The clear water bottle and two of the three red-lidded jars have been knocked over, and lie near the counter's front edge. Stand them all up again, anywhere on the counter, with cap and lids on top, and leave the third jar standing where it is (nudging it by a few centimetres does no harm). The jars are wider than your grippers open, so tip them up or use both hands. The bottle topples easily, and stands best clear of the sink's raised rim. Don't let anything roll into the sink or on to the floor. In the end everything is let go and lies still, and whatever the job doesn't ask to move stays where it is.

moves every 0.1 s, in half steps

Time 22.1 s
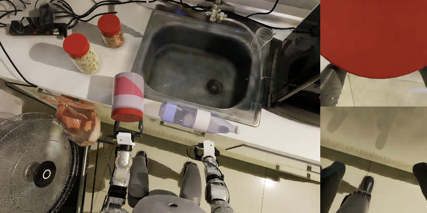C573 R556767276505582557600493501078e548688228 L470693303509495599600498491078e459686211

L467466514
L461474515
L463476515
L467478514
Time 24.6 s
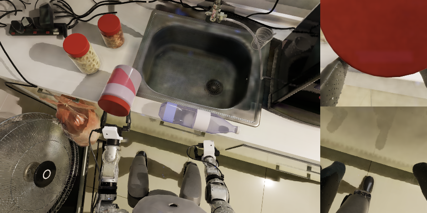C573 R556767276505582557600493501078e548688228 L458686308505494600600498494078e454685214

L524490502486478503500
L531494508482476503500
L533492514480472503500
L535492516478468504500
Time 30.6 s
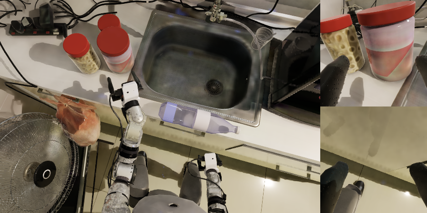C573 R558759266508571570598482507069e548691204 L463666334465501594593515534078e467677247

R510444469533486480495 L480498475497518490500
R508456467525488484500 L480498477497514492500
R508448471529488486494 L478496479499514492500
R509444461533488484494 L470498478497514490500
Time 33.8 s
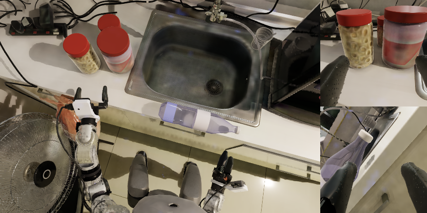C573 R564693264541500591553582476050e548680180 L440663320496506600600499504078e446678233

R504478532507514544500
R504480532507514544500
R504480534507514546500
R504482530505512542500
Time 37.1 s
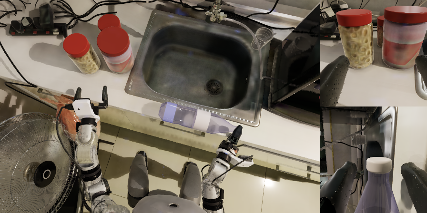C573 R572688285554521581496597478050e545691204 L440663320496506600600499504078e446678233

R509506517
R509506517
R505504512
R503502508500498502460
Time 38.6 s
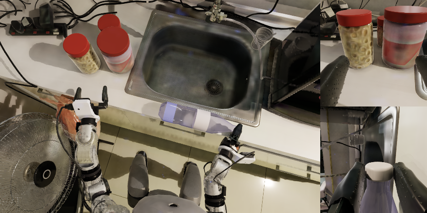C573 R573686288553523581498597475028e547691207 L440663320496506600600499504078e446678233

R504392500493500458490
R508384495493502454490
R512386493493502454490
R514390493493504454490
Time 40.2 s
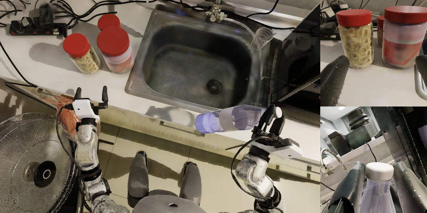C573 R579629289545482588584543466029e582665219 L440663320496506600600499504078e446678233

R526436496497498460490
R526436496497500460490
R526442494499500462490
R525444492501500464490
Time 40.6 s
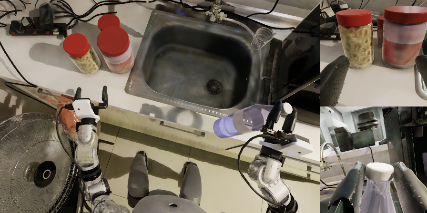C573 R580622290535478591593518468028e585657215 L440663320496505600600499504078e446678233

R523450490504500468490
R523452490506502468490
R521458488508504471490
R521462488510504473490
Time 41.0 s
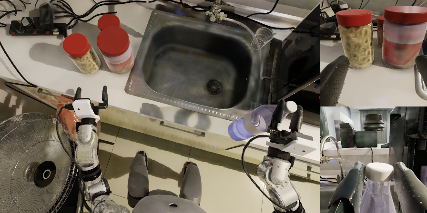C573 R581620290527476593596500472028e586655211 L440663320496505600600499504078e446678233

R517470487513504483490
R519476487513506491490
R515484485512506497490
R513490487510506497490
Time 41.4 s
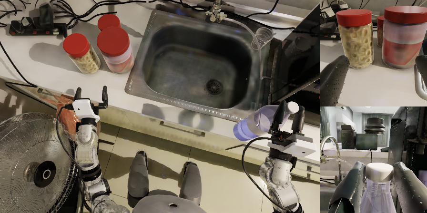C573 R582620290526473593596497472028e586656210 L440663320496505600600499504078e446678233

R511494487508506497490
R511500489506506498490
R511506491504506500490
R514510493502506500490
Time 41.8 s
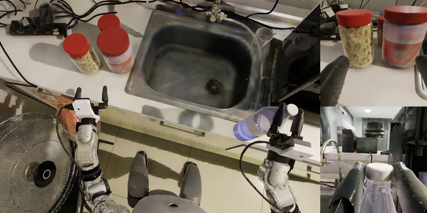C573 R581620288526468591596497472028e585659209 L440663320496505600600499504078e446678233

R514514495500506500490
R514514497498506500490
R514512501496506500490
R514512503494506500490
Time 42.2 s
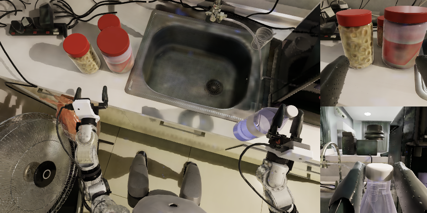C573 R581620287526466590596498472028e585660209 L440663320496505600600499504078e446678233

R514512503494506500490
R516512503494506500490
R516512503494506500490
R514512501494506500490
R514512501494506500490
R508506501496502500490
R500500500500500500490
hold
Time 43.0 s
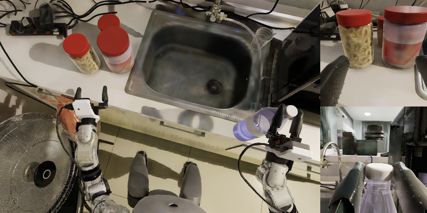C573 R580620287525466590596498472028e585660209 L440663320496505600600499504078e446678233

R504500500
R510502499498504500540
R512502499498504502540
R512498499500504502540
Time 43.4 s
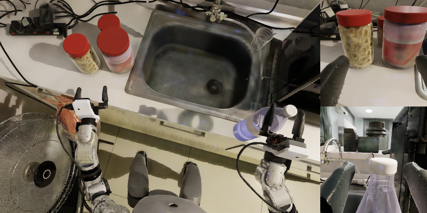C573 R580622288524468592596496473062e585660209 L440663320496505600600499504078e446678233

R512490495504504502524
R512490495504504502509
R508490495
R506496498
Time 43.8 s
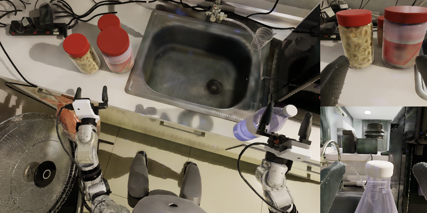C573 R581621287526467591596497472078e585660209 L440663320496505600600499504078e446678233

hold
hold
R497490490
R493478480
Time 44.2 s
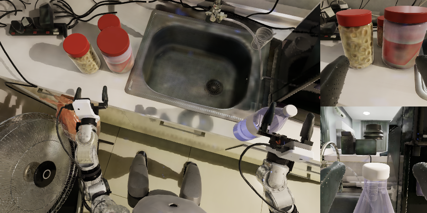C573 R581619286527467590596498471078e585659209 L440663320496505600600499504078e446678233

R487464465
R483452455
R482448447
R482446445
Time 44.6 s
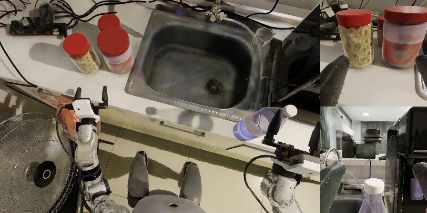C573 R579611278527466590596498471078e586655207 L440663320496505600600499504078e446678233

R485468465
R493488486
hold
R500504502
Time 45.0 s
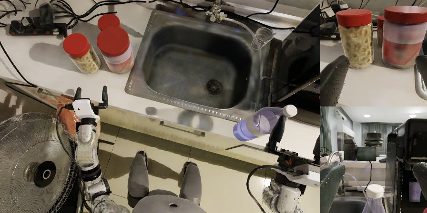C573 R578607275526465590596498471078e586652206 L440663320496505600600499504078e446678233

R500506504
R500506504
R500504504
R500504502
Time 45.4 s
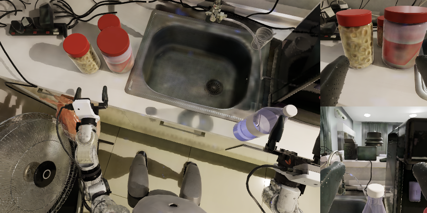C573 R577607275526466590596497472078e586652206 L440663320496505600600499504078e446678233

hold
hold
hold
hold
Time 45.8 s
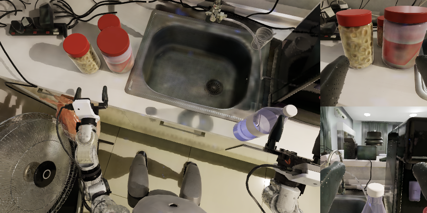C573 R577608275526466591596497471078e586652206 L440663320496505600600499504078e446678233

hold
hold
hold
hold
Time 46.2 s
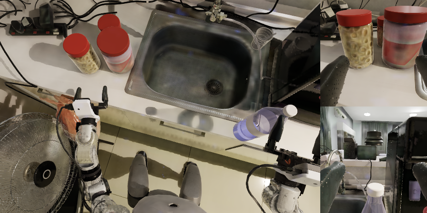C573 R577608275526466591596497471078e586652206 L440663320496505600600499504078e446678233

hold
hold
hold
hold
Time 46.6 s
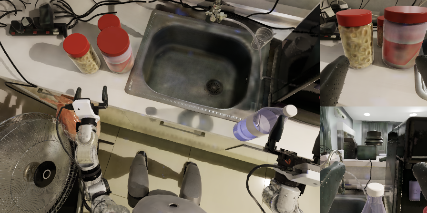C573 R577608275526467591596497471078e586652206 L440663320496505600600499504078e446678233

done
